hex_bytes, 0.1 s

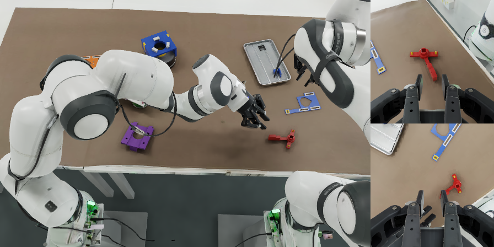R 409 785 554, 0 100 0, 69 0 -72, 30. L 305 931 466, 71 64 -30, -42 5 -91, 34. Camera 1031, 2 90 44, 100 -2 0

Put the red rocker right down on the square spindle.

800800800800800800A918307FA88B8008008009E6
